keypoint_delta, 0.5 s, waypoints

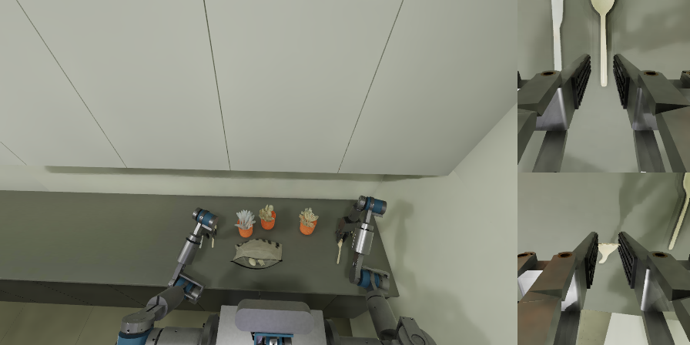R 440 1157 543, 0 100 -2, 99 0 12, 22. L -295 1211 596, -2 98 17, 100 2 5, 25. Camera 1283, -1 74 67, 100 1 0

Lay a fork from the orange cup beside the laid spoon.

R493557565502500517493500515 L500500500504500500495500500
